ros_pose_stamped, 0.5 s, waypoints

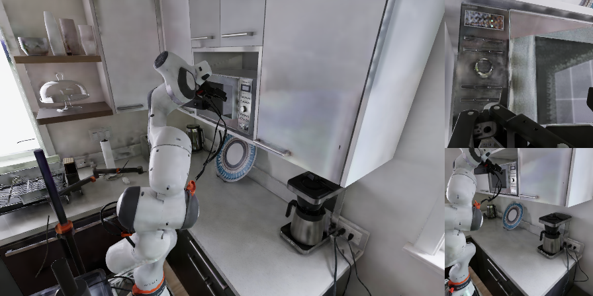R 468 145 702, 84 19 -50, -22 97 0, 87. Camera -135 -655 897, 56 72 -40, 79 -62 0
pose: {position: {x: 0.4684, y: 0.1454, z: 0.7021}, orientation: {x: -0.098, y: 0.862, z: 0.056, w: 0.495}}
gripper: {position: 0.0870}

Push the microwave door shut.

finished: true
